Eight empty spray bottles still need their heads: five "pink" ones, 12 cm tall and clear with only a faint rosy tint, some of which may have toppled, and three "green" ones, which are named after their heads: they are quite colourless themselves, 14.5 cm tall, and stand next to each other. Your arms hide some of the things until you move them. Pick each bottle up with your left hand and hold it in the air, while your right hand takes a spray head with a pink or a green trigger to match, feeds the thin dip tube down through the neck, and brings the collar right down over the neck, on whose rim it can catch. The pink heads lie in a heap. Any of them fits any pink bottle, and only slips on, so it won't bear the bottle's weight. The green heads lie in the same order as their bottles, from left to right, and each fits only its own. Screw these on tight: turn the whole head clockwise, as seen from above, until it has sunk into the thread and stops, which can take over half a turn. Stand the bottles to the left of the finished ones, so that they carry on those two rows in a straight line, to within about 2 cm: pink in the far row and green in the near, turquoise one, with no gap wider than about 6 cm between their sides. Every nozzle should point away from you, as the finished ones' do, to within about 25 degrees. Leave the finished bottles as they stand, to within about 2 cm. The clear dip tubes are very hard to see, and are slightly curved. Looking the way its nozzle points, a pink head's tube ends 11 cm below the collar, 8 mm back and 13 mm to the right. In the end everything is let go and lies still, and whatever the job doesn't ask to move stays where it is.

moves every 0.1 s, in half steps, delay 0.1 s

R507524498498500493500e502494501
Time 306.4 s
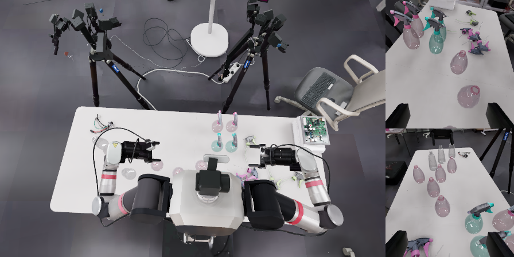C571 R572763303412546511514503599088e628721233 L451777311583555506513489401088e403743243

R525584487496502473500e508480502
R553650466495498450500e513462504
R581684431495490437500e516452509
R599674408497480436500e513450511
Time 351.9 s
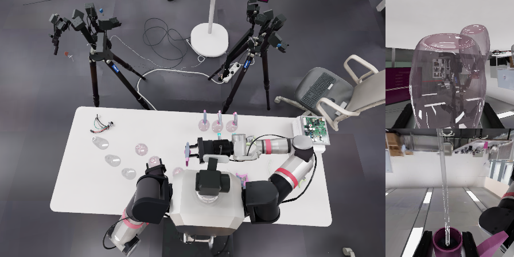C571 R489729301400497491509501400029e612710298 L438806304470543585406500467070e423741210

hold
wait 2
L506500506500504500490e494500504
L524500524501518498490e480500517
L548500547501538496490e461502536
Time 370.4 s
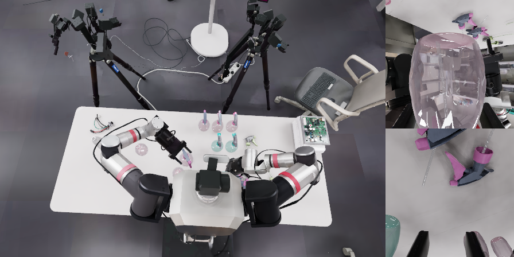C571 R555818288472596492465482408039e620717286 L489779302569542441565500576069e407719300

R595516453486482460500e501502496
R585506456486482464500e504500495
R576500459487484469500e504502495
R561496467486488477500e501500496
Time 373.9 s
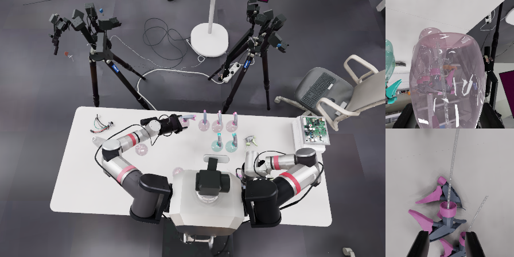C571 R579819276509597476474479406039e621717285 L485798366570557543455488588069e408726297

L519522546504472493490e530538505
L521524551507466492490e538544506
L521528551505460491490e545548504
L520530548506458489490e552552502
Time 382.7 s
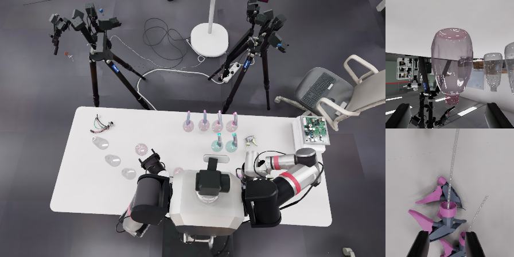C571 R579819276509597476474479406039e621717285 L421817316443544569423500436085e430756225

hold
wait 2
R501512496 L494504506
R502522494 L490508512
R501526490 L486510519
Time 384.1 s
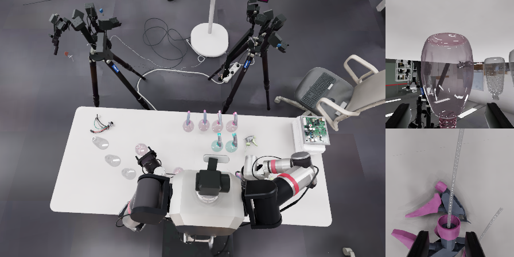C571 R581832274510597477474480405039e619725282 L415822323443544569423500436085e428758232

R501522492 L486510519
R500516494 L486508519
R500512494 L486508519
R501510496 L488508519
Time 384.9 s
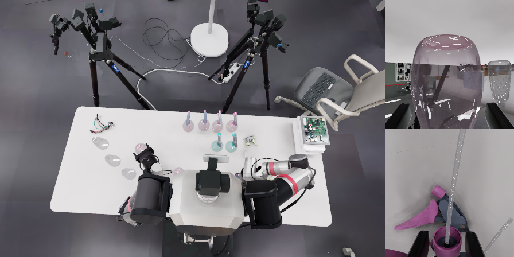C571 R581837272510597477474480405039e618729280 L410826329443544569423500436085e427759237

L496502505
R498502499499500502462 L499500504500500500460
R496500499499500502462 L499498504502500501460
R498500499500500500472 L501498504502500501460
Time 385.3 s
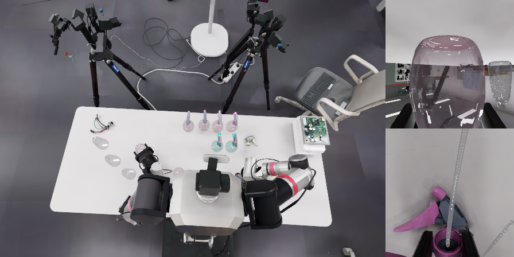C571 R581837272509597477474480405030e618729280 L409827329443544569423500436071e427759238

R498500499500500500472 L501498503500500500460
R498500499500500500472 L501498503500500500460
L500500500500500500460
R498488499 L500488500
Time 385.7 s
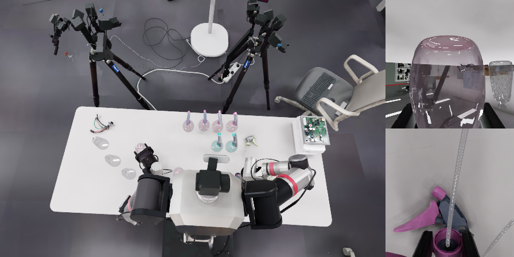C571 R581837272509597477474480405030e619729280 L410826329443544569423500436070e427759238

R500478500 L500476500
R503472503 L499472497
R501472503 L497474497
R501472503 L499474497
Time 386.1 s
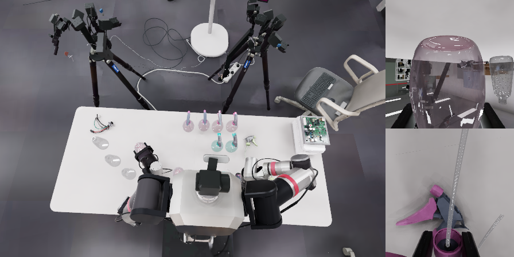C571 R581832272509597477475480405030e620726280 L410821330443544569423500436070e425758236

R501470503 L499474497
R501470503 L499474497
R501472503 L497472497
R501472503 L497472495
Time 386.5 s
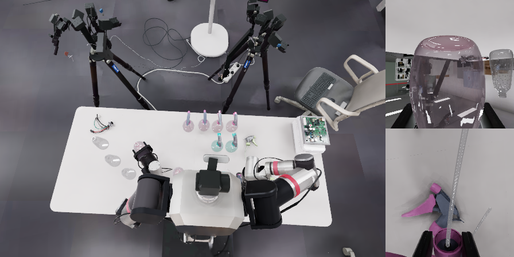C571 R581826271509597477475480405030e622722279 L410815330443544569423500436070e424756234

R501472503 L499472496
R501472503 L499474497
R501472503 L499474497
R501470503 L499474497
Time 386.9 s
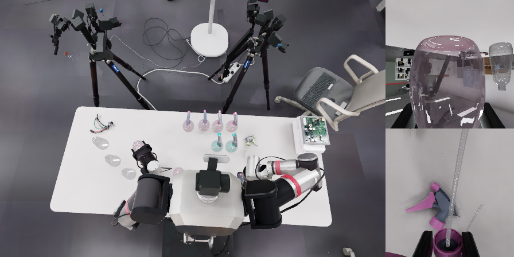C571 R581821271509597477475480405030e623719279 L410810330443544569423500436070e422755233

R503470503 L499472497
R503482503 L499484497
R501494503 L499496497
L499502497
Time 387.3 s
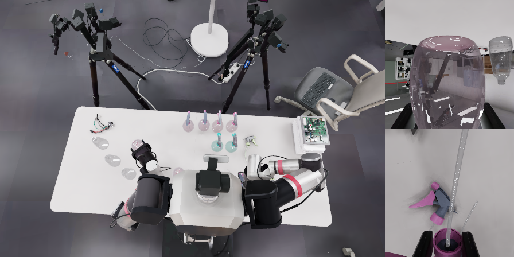C571 R581817272509597477475480405030e624716279 L410806330443543569423500436070e421754232

L499502497
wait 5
R494502506501500503490e499500502
R472504521505502510490e496504507
R443508541511502518490e491508514
R414506559516502528490e485514520
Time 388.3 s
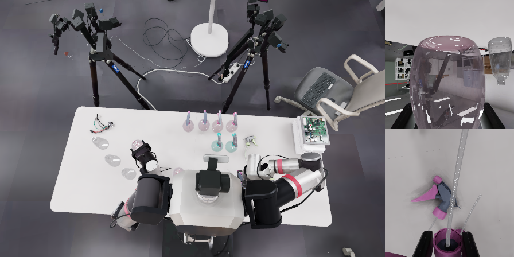C571 R575818276503598480474482405030e623717281 L410806330443544569423500436070e421754232

R388500573520504536490e481514526
R366490585522504543490e475516532
R347474592523502552490e470516535
R334454592524500556490e467514538
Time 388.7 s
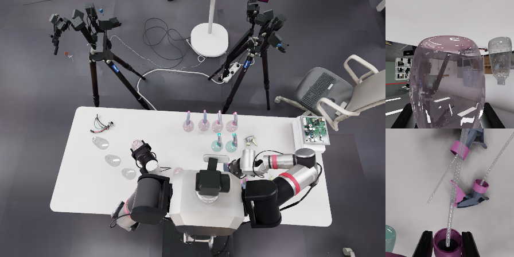C571 R548815292471596496476489404030e618720287 L410806330443544569423500436070e421754232

R325432587523498560490e462514540
R320410577522496564490e459514542
R324390563519494565490e456512540
R334374546517488564490e453508542
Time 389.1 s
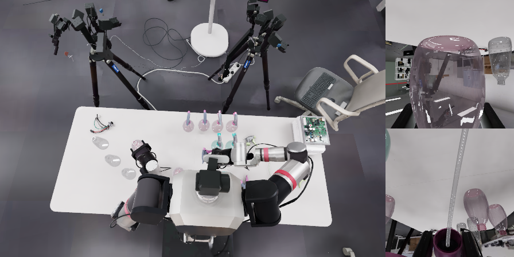C571 R511797308432573508482494402030e611722295 L410806330443544569423500436070e421754232

R347362531515486564490e452506539
R363356515512484562490e452504537
R383356498509482557490e454502533
R405362488506482552490e457500530
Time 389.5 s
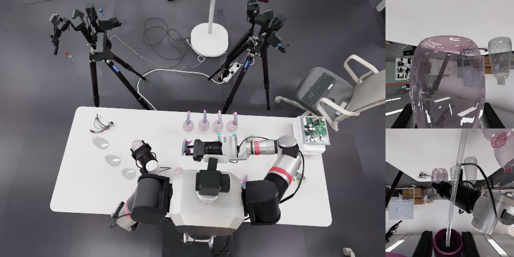C571 R483767312406534503495497400030e601723302 L410806330443544569423500436070e421754232

R424374480506482548490e460500525
R443392475506482540490e464500520
R459412476502484532490e470498516
R473436481503488524490e477498512
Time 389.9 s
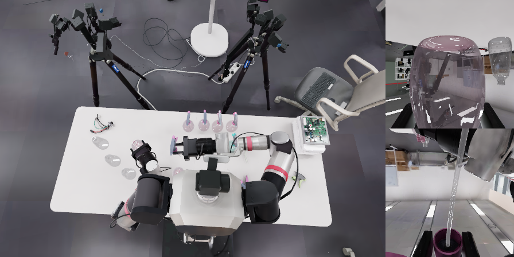C571 R470744307400505491509500400030e594723306 L410806330443544569423500436070e421754232

R485464489502494513490e487498506
R495486496e495500503
hold
hold
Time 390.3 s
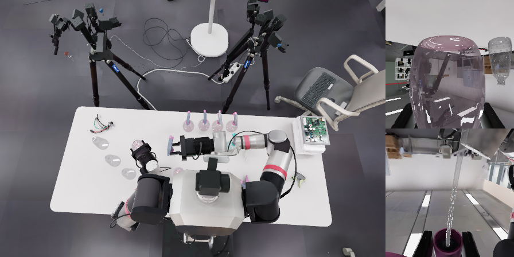C571 R468740306401499489511501401030e592722308 L410806330443544569423500436070e421754232

hold
hold
L510490509504508501490e492494499
L541462530513532506490e469480498
L592434546520564511490e443458501
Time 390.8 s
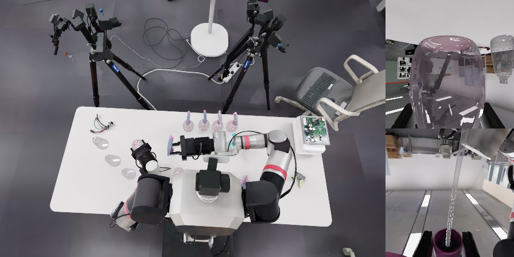C571 R468740306401499489511501401030e592722308 L413803333449540576417501444070e417750232

L645424534519590512490e425438505
L685436492512606510490e417422511
L706460434499612508490e417412517
L694482379487608506490e427408525
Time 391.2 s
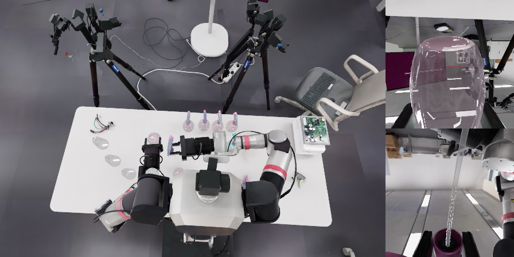C571 R468740306401499489511501401030e592722308 L449789332512530595401496514070e403737234

L656498353480594504490e441414527
L608504360478572503490e459430525
L558504405484544503490e476456515
L522502459494516500490e492482506
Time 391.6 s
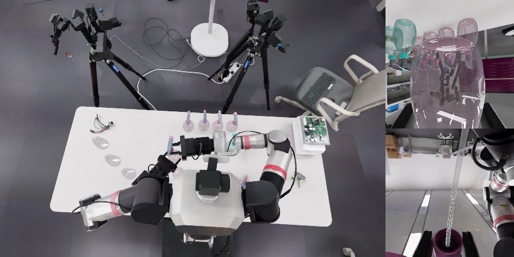C571 R468740306401499489511501401030e592722308 L474789306557542571422499563070e393724238

L505500491
hold
hold
hold
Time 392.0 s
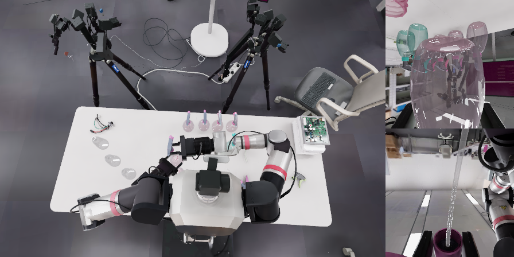C571 R468740306401499489511501401030e592723307 L474789304557542570423500563070e392722238

R502508501
R505514504497504501490
R505520504
R503518503497504501490
R502518501
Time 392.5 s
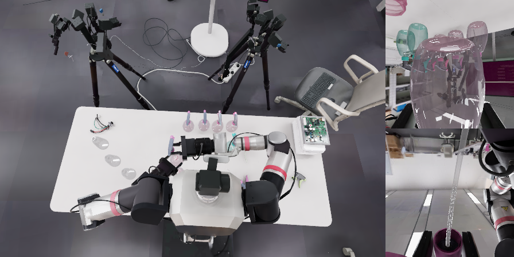C571 R469743307400498491509500400030e593725306 L474789305557542570423500563070e392722239

R502520501
R501522498
R501524498
R503524497
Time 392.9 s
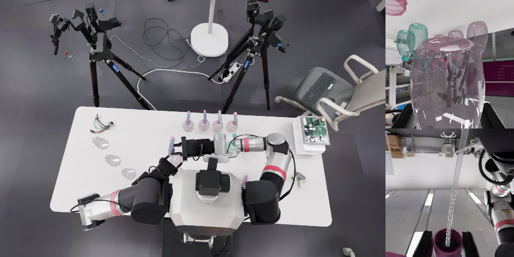C571 R469747307400498492508500400030e592728305 L474789305557542570423500563070e392722239

R503528497
R504530495
R504530495
R504530495
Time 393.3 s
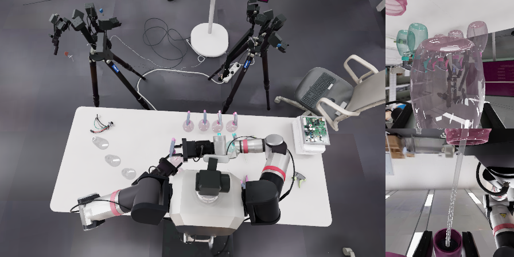C571 R470752306400498492508500400030e592730304 L474789305557542570423500563070e392722239

R504528495
R503518497
R503516497
R503520497
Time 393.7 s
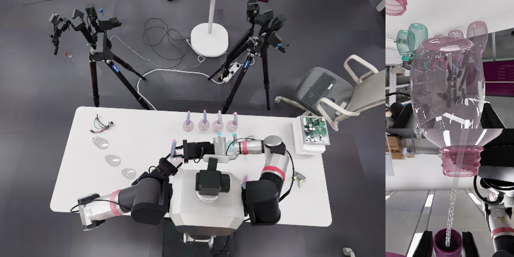C571 R470756306400498492508500400030e591732303 L474789305557542570423500563070e392722239

R503520497
R501518498
R501516496
R501516496
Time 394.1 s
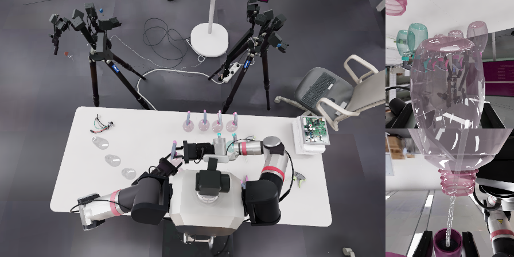C571 R471760305400498492508500400030e591733303 L474789305557542570423500563070e392722239

R503514499
R503514499
R501514496
R501512496
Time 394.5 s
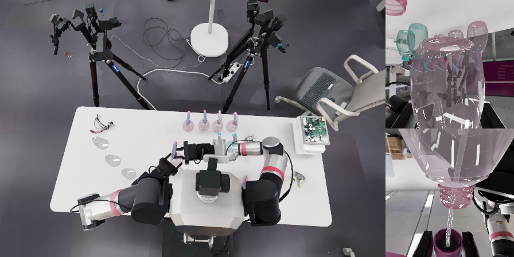C571 R471762305400498492508500400030e590734302 L474789305557542570423500563070e392722239

R501510498
R501510498
R501510498
R501508498
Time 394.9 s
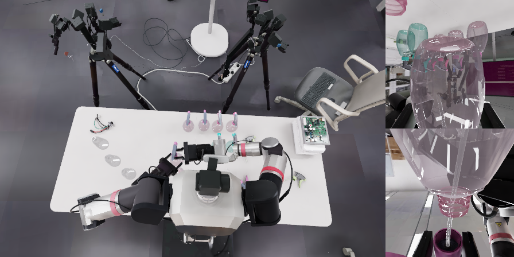C571 R471764305400498492508500400030e590735302 L474789305557542570423500563070e392722239

R501506498
R501506498
R503508499
R501508498
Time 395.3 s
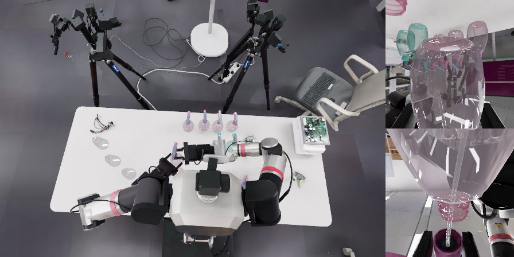C571 R471765305400498492508500400030e590736302 L474789305557542570423500563070e392722239

R501508498
R501508496
R501508498
R501508498
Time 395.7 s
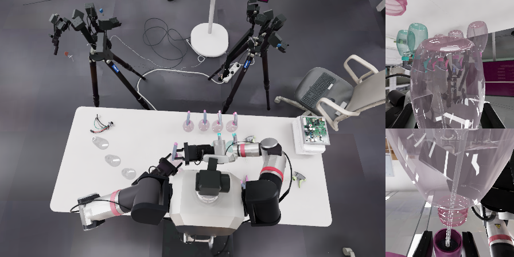C571 R471766305400498492508500400030e589736301 L474789305557542570423500563070e392722239

R501508498
R501506498
R501504498
hold
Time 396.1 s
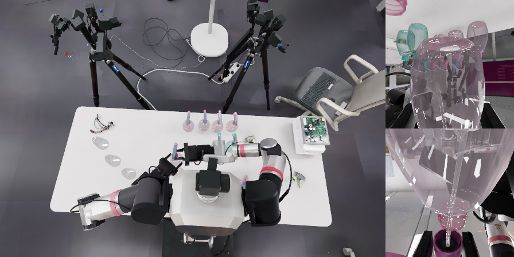C571 R471767304400498492508500400030e589736302 L474789305557542570423500563070e392722239

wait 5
R498510499490496493490
R496518501482492484490
R495516503485492482490
R496516501488494486490
R496518501486494485490
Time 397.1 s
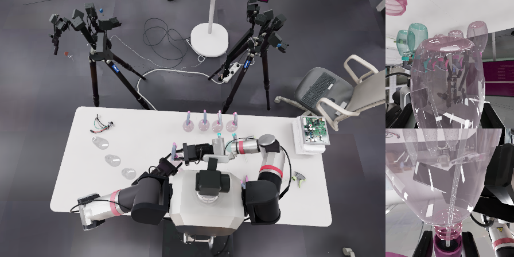C571 R471771304401507486513487402030e586731306 L474789305557542570423500563070e392722239

R497516503486494485490
R497510503492496491490
R501510498496500494490
R503510497
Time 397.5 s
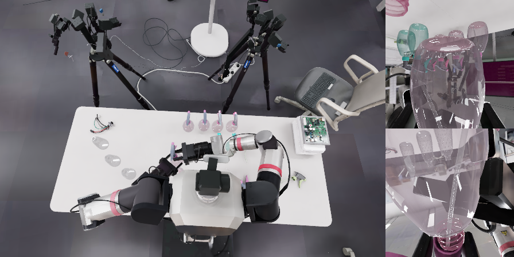C571 R470773305402513483514480403030e584728308 L474789304558542570423500564070e392722239

R503508497499502497490
R504506495501510498490
R506504494501518496490
R508502494501520496490
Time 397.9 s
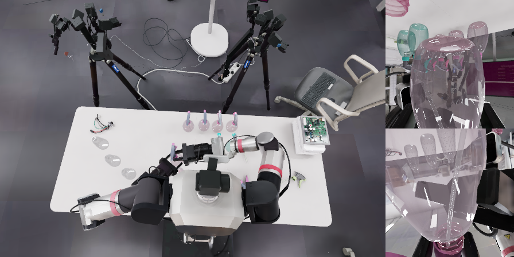C571 R471774304402515490507482402030e587732305 L475789304558542570423500564070e392722239

R506502494499512497490
R506504494504512506490
R504504493513518512490
R504504495508514509490
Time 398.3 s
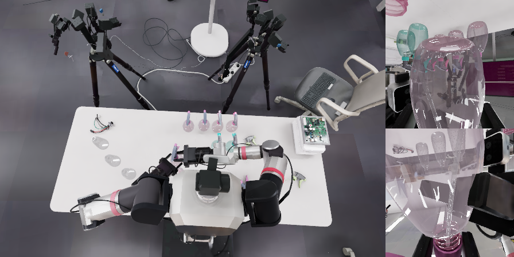C571 R472774304401512502496488401030e592741296 L474789305557542570423500563070e392722239

R503502499510512514490
R500504500520516521490
R500506500513522517490
R499508502506522508490
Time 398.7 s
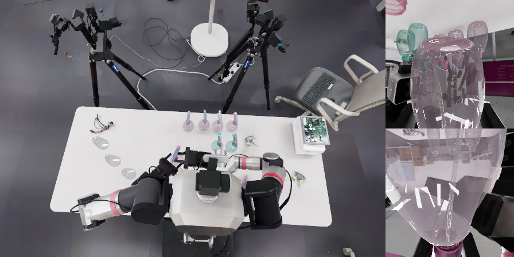C571 R472775304401499514486498401030e593752283 L474789305558542570423500563070e392722239

R499506504504520506490
R499506502501512504490
R499508502499506502490
R499506502
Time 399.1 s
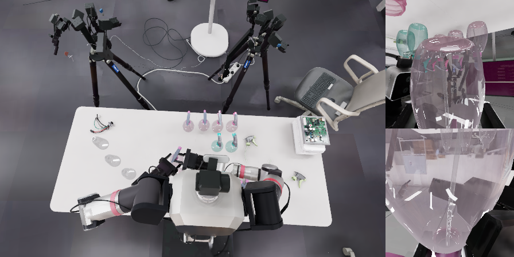C571 R472776304403496523477499403030e591758274 L474789305557542570423500563070e392722239

R499506502
R499506502500502500490
Re498506487
hold
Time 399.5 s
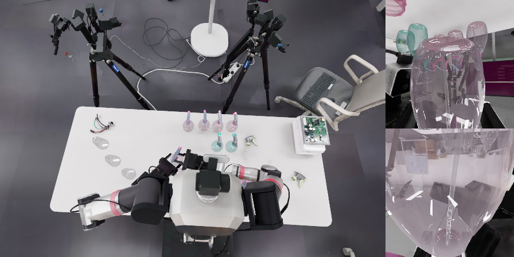C571 R471777304403496524476499403030e591759272 L474789305557542570423500563070e392722239

hold
hold
hold
R500500500498502499514
R500500500500500500509
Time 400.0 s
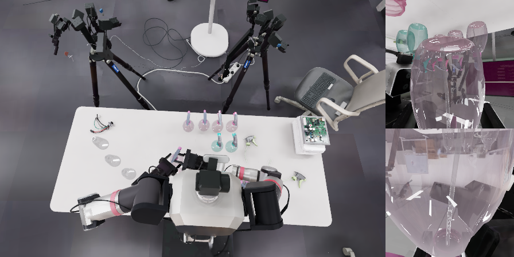C571 R471777304403496525475499403030e590759271 L474789305557542570423500563070e392722239

R500500500500500500508
hold
hold
hold
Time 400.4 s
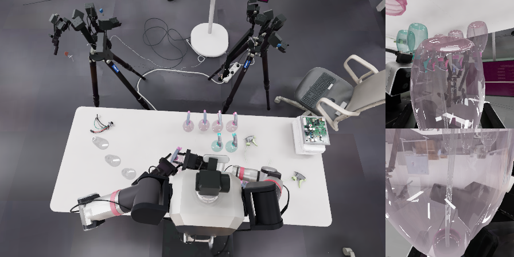C571 R471777304403496525475499403039e591759271 L474789305557542570423500563070e392722239

R511500497
R520500496
R516502497
R514498494
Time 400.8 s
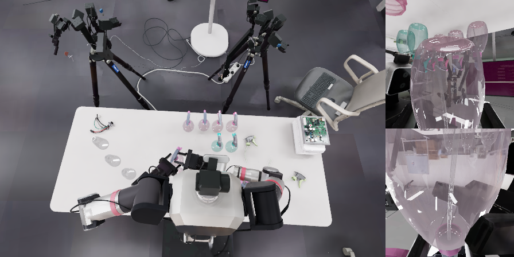C571 R474777304403496525475499403039e593758270 L474789305557542570423500563070e392722239

R517498493
R516500495
R516494495
R519488493
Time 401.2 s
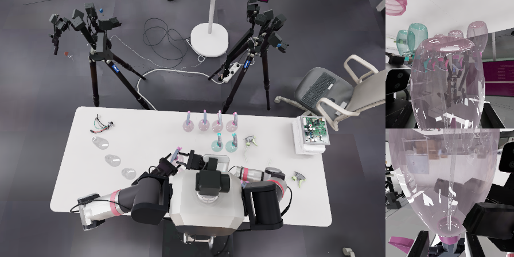C571 R477776303403496525475499403039e596757270 L474789305558542570423500563070e392722239

R521486494
R523484495
R523484495
R520484496
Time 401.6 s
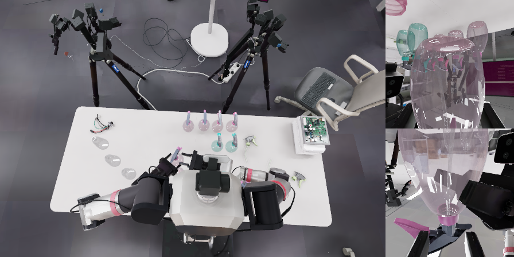C571 R482773301403496525475499403039e600755268 L474789305558542570423500563070e392722239

R511492497
R504498499
hold
hold
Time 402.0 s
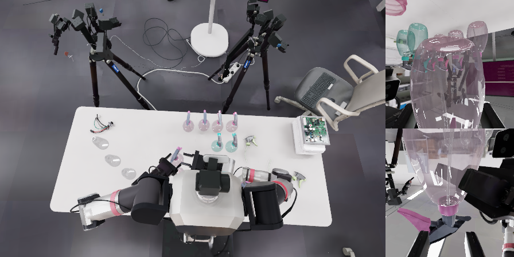C571 R483772301403496525475499403039e602754267 L474789305558542570423500563070e392722239

R504502501496500501500e503500499
R511510504485504501500e506498494
R523518507472508504500e512496487
R534528507454510506500e519492481
R546536508441512508500e525490474
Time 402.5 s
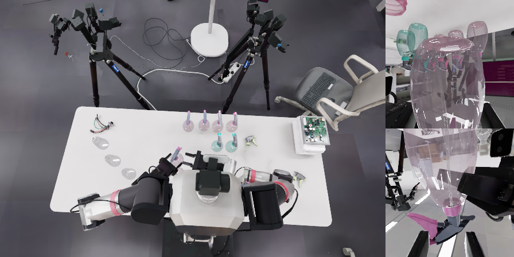C571 R487775302405499530471478407039e605753265 L474789305558542570423500563070e392722239

R558544510432518510500e529486467
R568552509425524512500e532482464
R577560504415528517500e536478461
R586564500408532519500e536474459
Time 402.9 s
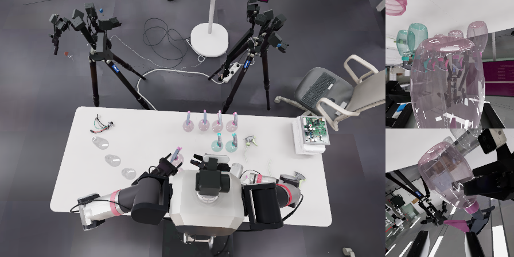C571 R501786304410511542463429440039e611749258 L474789305558542570423500563070e392722239

R594570494405538520500e537470457
R602574489405544522500e537466457
R610576478404550524500e534462458
R615574470404554524500e534458460
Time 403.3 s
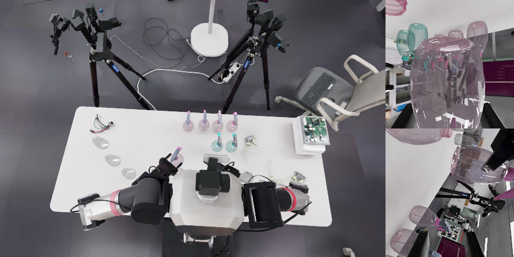C571 R522801302422532554471405514039e618742250 L474789305558542570423500563070e392722239

R616572459406560525500e531454462
R618570454412564524500e528454465
R616564445419566522500e525454468
R616558439425566518500e523452474
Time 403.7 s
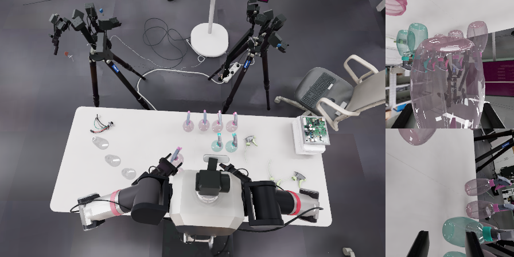C571 R546816293441557557510434575039e624733243 L474789305558542570423500563070e392722239

R610550432430566515500e522452478
R602542432439564514500e519456481
R593532433446560512500e516460484
R583526436454554506500e512462487
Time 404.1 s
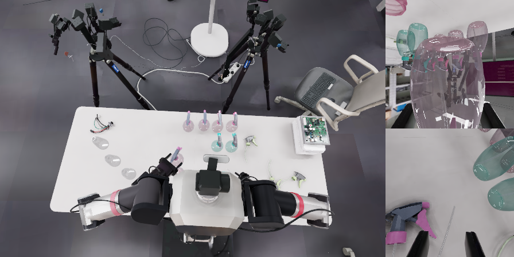C571 R568825279459577549554477581039e628724238 L474789305558542570423500563070e392722239

R571518443463546505500e509468490
R555512453472538504500e508476494
R540508467480528502500e505482497
R521504480489518501500e503490499
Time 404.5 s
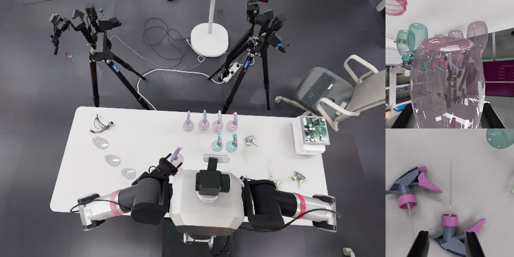C571 R580828269470586542575495566039e630719237 L474789305558542570423500563070e392722239

R509502490496506499500e501496498
R501500496
hold
hold
